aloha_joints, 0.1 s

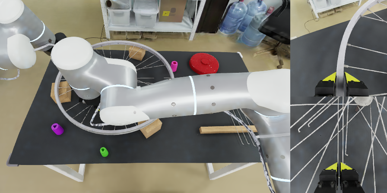R joints 15 -82 32 88 -79 11 90, 522 182 76, 13 0 -99, 3 -100 0, 4. L joints 3 -45 15 73 31 50 22, 797 388 84, 32 -13 -94, -39 -92 0, 14. Camera 150 15 722, 56 -4 -83, -1 -100 4
[0.057, -0.779, 0.265, 1.273, 0.540, 0.865, 0.388, 0.17, 0.264, -1.429, 0.557, 1.535, -1.379, 0.198, 1.578, 0.05]

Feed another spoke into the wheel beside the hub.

[0.057, -0.779, 0.265, 1.273, 0.540, 0.865, 0.388, 0.00, 0.261, -1.429, 0.556, 1.535, -1.379, 0.199, 1.576, 0.00]
